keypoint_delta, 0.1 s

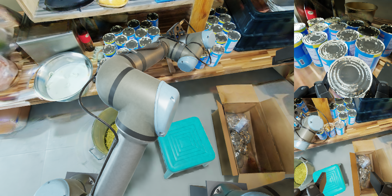R 371 348 275, 2 89 45, 100 2 -7, 87. L 40 670 678, -66 55 51, 62 1 79, 74. Camera 763, -4 89 45, 100 4 0

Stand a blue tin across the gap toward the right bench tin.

R500500500496500500505500500 L502491491486499483513500517
